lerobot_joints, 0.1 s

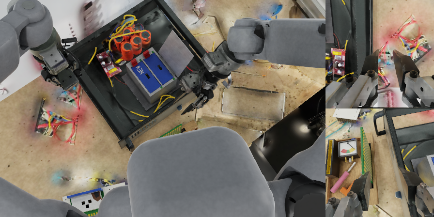R joints -127 -43 68 107 53 5 -43, 327 -67 173, -24 58 -78, 92 38 -1, 42. L joints 119 48 -75 -97 -22 -29 68, 426 225 226, -16 -8 -98, -43 90 0, 20. Camera 4 45 1293, 28 -5 -96, -19 -98 0
{"right_j1.pos": -127.2, "right_j2.pos": -42.6, "right_j3.pos": 67.5, "right_j4.pos": 107.2, "right_j5.pos": 53.5, "right_j6.pos": 4.6, "right_j7.pos": -43.3, "right_grip.pos": 47, "left_j1.pos": 119.0, "left_j2.pos": 47.8, "left_j3.pos": -74.8, "left_j4.pos": -96.9, "left_j5.pos": -21.5, "left_j6.pos": -28.8, "left_j7.pos": 67.7, "left_grip.pos": 23}

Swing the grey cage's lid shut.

{"right_j1.pos": -126.4, "right_j2.pos": -43.4, "right_j3.pos": 68.3, "right_j4.pos": 103.9, "right_j5.pos": 54.6, "right_j6.pos": 5.4, "right_j7.pos": -46.4, "right_grip.pos": 48, "left_j1.pos": 119.0, "left_j2.pos": 47.8, "left_j3.pos": -74.8, "left_j4.pos": -96.9, "left_j5.pos": -21.5, "left_j6.pos": -28.8, "left_j7.pos": 67.7, "left_grip.pos": 23}
